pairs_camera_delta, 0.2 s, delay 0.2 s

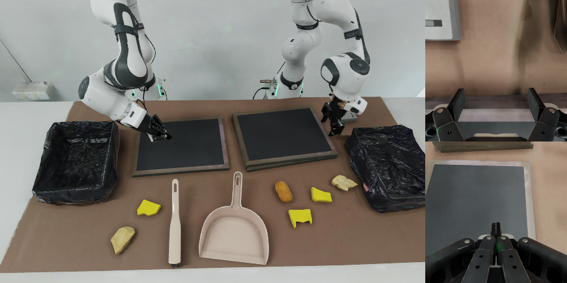R -172 -18 954, 61 41 68, 12 80 -59, 0. L 522 -59 1123, 4 59 81, 13 80 -59, 81. Camera 889, 0 -60 -80

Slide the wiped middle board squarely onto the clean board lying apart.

R: grip=-1 | L: position x=-52 y=+5 z=-4 rotation rx=-1.3 ry=-4.7 rz=+3.5 grip=-1
